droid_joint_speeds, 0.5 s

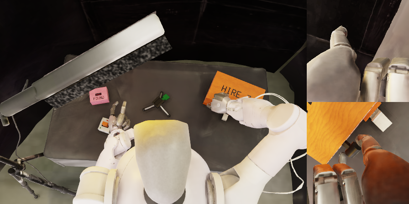R joints 131 -35 -90 103 -132 -32 -13, 432 -287 95, 39 -23 -89, -44 -90 4, 38, tips -41 -79 198, -38 -124 197, -18 -80 97, 2 -80 89, 20 -86 80. L joints -20 -16 80 121 -57 -40 -19, 408 193 136, 89 -45 6, 30 47 -83, 93, tips -55 53 197, -54 164 195, -16 78 99, 5 79 94, 23 83 83. Camera 9 25 1272, 34 2 -94, 3 -100 -1

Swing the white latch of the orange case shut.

[0.09, 0.00, -0.03, 0.07, 0.01, 0.01, 0.01, 0.56, 0.000, 0.000, 0.000, -0.001, -0.002, 0.000, 0.000, 0.000, 0.000, 0.000, 0.000, 0.000, 0.000, 0.000, 0.000, 0.00, 0.00, 0.00, 0.00, 0.00, 0.00, 0.00, 0.00, 0.000, 0.000, 0.000, 0.000, 0.000, 0.000, 0.000, 0.000, 0.000, 0.000, 0.000, 0.000, 0.000, 0.000, 0.000]
